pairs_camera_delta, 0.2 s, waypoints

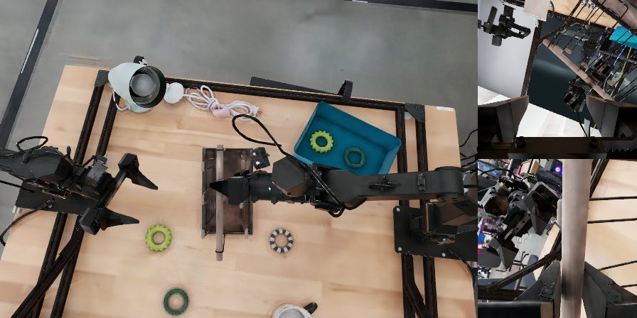R -45 55 715, -94 -2 35, 35 -5 93, 14. L -201 93 702, 94 32 -10, 32 -76 57, 80. Camera 910, 2 -33 -95

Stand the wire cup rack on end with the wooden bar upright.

R: position x=+16 y=-17 z=-6 rotation rx=+10.0 ry=+0.6 rz=+1.5 grip=-14 | L: position x=+0 y=+0 z=+0 rotation rx=+0.1 ry=+0.0 rz=+0.0
